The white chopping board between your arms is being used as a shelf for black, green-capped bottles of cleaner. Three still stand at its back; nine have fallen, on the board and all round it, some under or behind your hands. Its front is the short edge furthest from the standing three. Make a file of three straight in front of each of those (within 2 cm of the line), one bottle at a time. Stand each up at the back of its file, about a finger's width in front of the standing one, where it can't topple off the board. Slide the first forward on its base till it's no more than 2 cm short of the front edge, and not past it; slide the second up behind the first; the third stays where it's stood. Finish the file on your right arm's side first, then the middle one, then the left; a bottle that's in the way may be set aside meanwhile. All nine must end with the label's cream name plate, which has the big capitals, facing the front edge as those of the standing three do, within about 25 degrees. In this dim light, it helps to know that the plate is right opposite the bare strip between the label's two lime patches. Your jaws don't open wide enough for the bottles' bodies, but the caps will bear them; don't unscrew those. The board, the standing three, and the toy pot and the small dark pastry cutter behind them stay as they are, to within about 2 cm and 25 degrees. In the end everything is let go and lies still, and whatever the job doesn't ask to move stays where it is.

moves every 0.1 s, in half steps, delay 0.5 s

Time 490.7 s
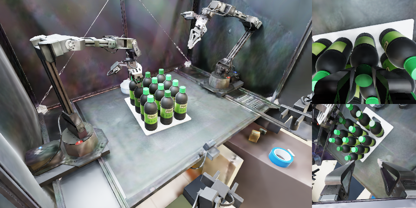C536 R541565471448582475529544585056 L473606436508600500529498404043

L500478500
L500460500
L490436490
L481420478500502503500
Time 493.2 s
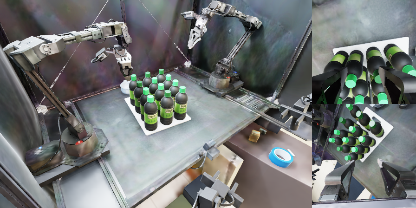C536 R541565471448582475529544585056 L462586423501600499529499404056

hold
hold
hold
hold
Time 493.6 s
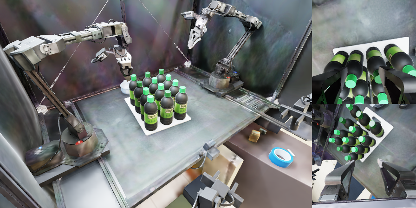C536 R541565471448582475529544585056 L462586423501600499529499404056

done
